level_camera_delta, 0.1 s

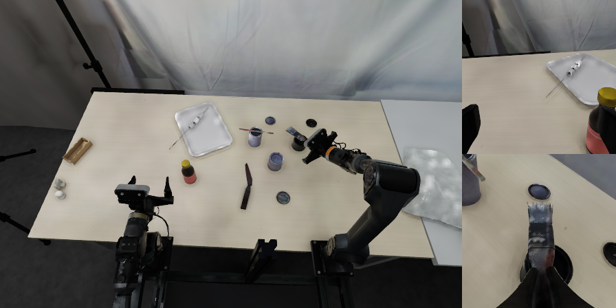R 308 835 557, -39 58 71, 74 -26 62, 6. L -263 745 345, -3 18 98, 99 11 1, 100. Camera 931, 0 86 52, 100 0 0

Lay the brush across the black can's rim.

R518497514501483518494
